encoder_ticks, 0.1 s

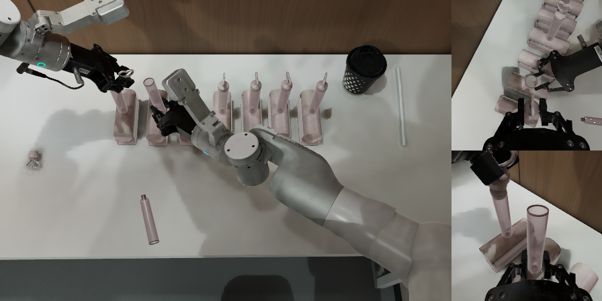R joints 62 16 -84 -70 68 13 -9, 599 128 104, 63 67 -39, 73 -69 0, 19. L joints -101 39 107 -59 -60 30 -59, 599 184 215, 25 -55 -80, -91 -42 0, 21. Camera 146 3 872, 42 -1 -91, 1 -100 2
2752,2232,1097,1246,2823,2197,1942,19,898,2491,3260,1372,1366,2387,1372,21

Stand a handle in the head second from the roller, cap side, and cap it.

2754,2204,1096,1288,2818,2191,1957,0,899,2490,3260,1371,1366,2387,1374,0
